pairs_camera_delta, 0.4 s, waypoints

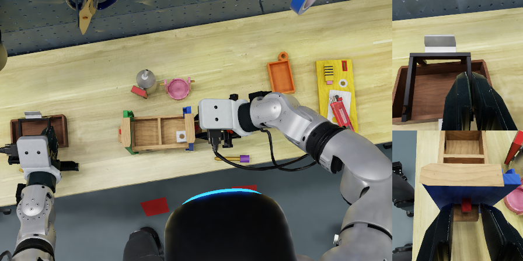R 6 -6 971, -76 15 63, -6 -99 16, 26. L -275 2 1004, -4 -79 61, 100 -3 2, 4. Camera 1029, 0 -17 -99

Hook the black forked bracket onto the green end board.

R: position x=+5 y=-1 z=-6 rotation rx=-0.2 ry=-0.1 rz=-0.1 grip=+1 | L: position x=+3 y=-1 z=-8 rotation rx=-0.9 ry=-0.1 rz=+1.1 grip=-4
